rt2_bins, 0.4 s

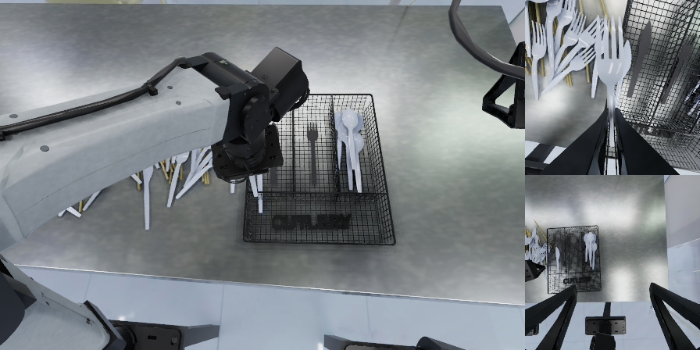R 271 -274 319, 49 1 -87, 1 -100 -1, 98. L 304 38 89, 20 5 -98, 27 -96 1, 9. Camera 62 -25 560, 43 8 -90, 8 -100 -5

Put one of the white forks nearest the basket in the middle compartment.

0 128 128 128 128 128 128 0 148 85 129 128 129 109 255
